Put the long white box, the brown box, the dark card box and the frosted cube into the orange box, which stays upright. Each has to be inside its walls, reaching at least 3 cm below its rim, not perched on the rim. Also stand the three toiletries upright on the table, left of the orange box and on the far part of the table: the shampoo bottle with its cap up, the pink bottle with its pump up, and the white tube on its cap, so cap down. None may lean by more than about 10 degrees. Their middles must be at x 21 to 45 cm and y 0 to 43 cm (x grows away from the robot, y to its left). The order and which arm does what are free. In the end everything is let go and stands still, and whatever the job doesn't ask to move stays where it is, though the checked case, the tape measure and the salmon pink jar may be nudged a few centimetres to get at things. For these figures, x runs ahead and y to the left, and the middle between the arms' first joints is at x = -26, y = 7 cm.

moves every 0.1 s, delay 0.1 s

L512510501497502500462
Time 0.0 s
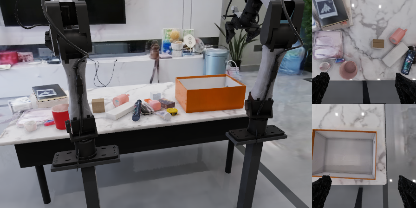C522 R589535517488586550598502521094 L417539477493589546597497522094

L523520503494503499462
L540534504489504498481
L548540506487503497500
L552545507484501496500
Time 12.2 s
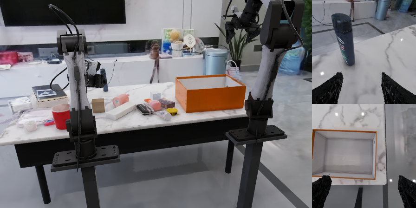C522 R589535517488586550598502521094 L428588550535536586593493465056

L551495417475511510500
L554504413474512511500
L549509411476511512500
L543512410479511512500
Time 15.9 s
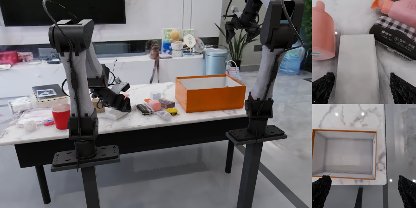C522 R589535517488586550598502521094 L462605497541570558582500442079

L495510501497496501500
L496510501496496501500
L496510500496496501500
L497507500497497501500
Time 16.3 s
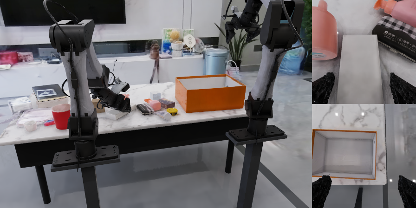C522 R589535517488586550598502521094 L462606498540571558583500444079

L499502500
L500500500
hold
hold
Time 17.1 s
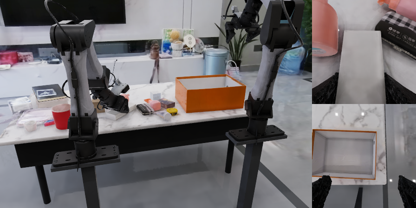C522 R589535517488586550598502521094 L461608498538572558584500446054

L500500500500501499460
L500500500500501499460
L500499500500500499460
L503486499500501500490
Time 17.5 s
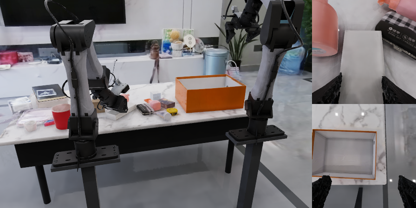C522 R589535517488586550598502521094 L461608498538572558584500446048

L505472498
L506450496501502500490
L508431496502502500490
L511417496502502500490
L514415491
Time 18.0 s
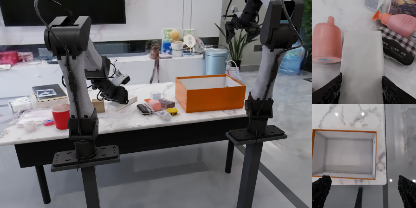C522 R589535517488586550598502521094 L463594498539571559583501444048

L530430493498504502490
L544444496498505504490
L559465505498506505490
L564480515499505506490
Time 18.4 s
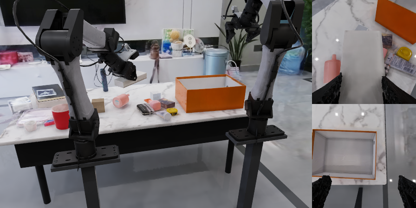C522 R589535517488586550598502521094 L476569500544568558577505436048

L565493524499503506490
L565495528501501505490
L566489531503500502490
L567484533504499501490
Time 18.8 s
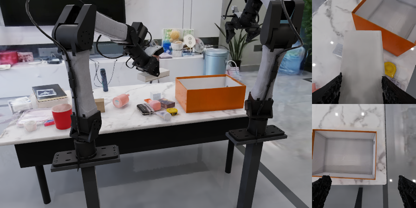C522 R589535517488586550598502521094 L501568506547572551568507427048

L568483533504499499490
L569484532503498499490
L569488530502498498490
L569491529501498498490
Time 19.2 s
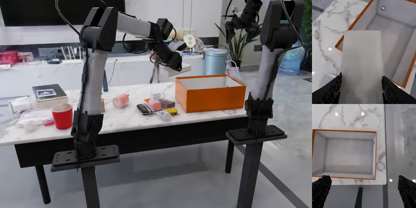C522 R589535517488586550598502521094 L527564516551570550564508424048

L567501529501498497490
L566510528502498496490
L555533524500497496490
L545550521499497496490
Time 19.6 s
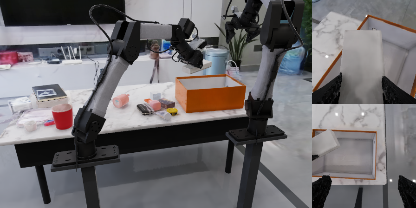C522 R589535517488586550598502521094 L552566526556566550562507422048

L529563517497496498490
L521561518497495497490
L516546517499496496490
L515534515501496495490
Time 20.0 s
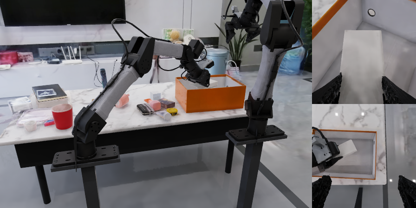C522 R589535517488586550598502521094 L559591528552573544563502422048

L514528513502497495490
L513528511501498495490
L511517510502498495490
L510506508502499495490
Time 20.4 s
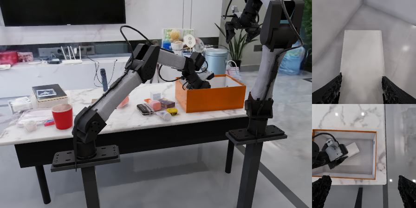C522 R589535517488586550598502521094 L561605529551575542564500423049

L509494508503499495490
L508493507503499495490
L508493507503499495490
L507493507503499496490
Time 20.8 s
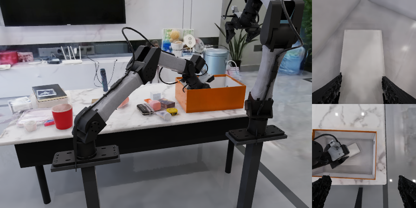C522 R589535517488586550598502521094 L561607530551575543564500423049

L506495506502499496490
L505496504502499497490
L503497502
L501498501
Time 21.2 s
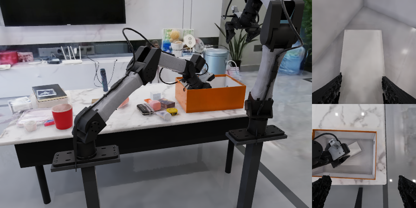C522 R589535517488586550598502521094 L563605531553572545565499424049

hold
hold
L499502499
L499502499
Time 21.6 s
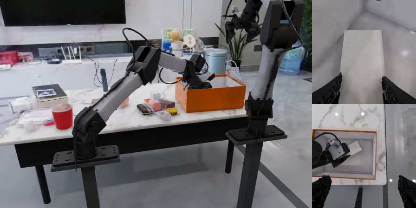C522 R589535517488586550598502521094 L563605532554571545565499424049

L499502499
L499502499
L499502499
L499502499
L499502499
L499502499499500501532
L499502499499500501532
L499502499499500501527
L499502499
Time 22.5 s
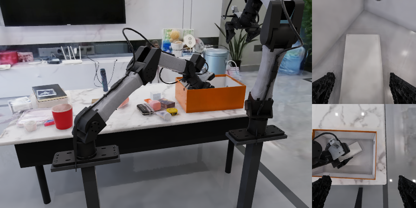C522 R589535517488586550598502521094 L563605532554571545565499424079

L499502499
L499502499
L498485499501499501500
L497470499503498501500
L493447498505496502500
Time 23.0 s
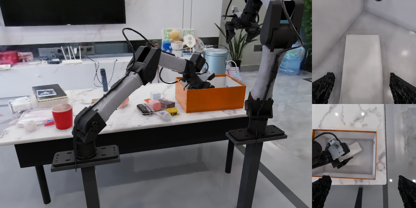C522 R589535517488586550598502521094 L563604531554571545565499424079

L489423498508494502500
L476400497510491503500
L463382497511488503500
L442385494511485504500
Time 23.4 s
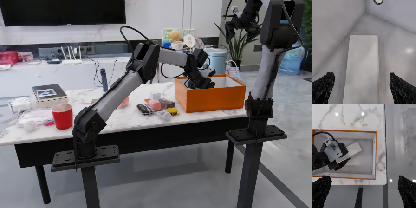C522 R589535517488586550598502521094 L561595530547574548568504427079

L426400491509482506500
L410433486505480509500
L401462486502478512500
L394487488502476512500
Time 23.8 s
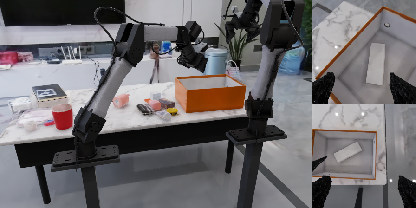C522 R589535517488586550598502521094 L545567525538571560576513437079

L392496489503475510500
L395496487507475506500
L402487491512475502500
L406483492516475499500
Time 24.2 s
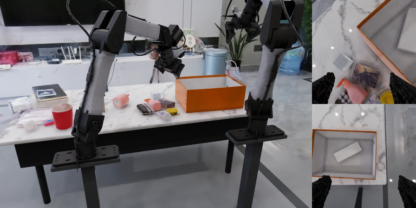C522 R589535517488586550598502521094 L513573517513577562585523453079

L408484493517474497500
L408490491517474496500
L409494489516475494500
L411497486516476492500
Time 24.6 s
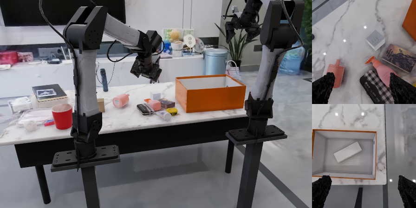C522 R589535517488586550598502521094 L485576512497572569593527475079

L413499484516476491500
L417502482516478487500
L420505480515480484500
L431507479513484483500
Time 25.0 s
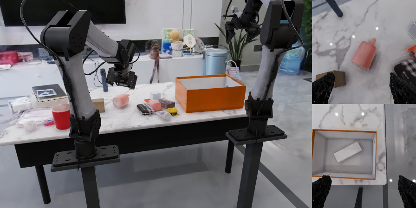C522 R589535517488586550598502521094 L456582504484568572598522501079

L444508480513488482500
L461506484512493484500
L470506485511495486500
L485499493510498491500
